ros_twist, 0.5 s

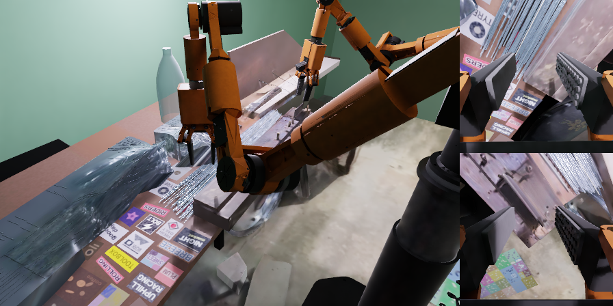R 501 -258 124, 8 5 -100, 84 -55 4, 43. L 512 282 131, 0 -1 -100, -78 -63 0, 44. Camera 96 718 550, 50 -66 -56, -80 -61 0

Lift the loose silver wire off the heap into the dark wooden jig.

right_twist: {linear: {x: 0.144, y: 0.163, z: -0.010}, angular: {x: -0.14, y: 0.12, z: 1.11}}
right_gripper: {position: 0.045}
left_twist: {linear: {x: 0.063, y: -0.104, z: -0.009}, angular: {x: 0.01, y: -0.03, z: -0.89}}
left_gripper: {position: 0.045}
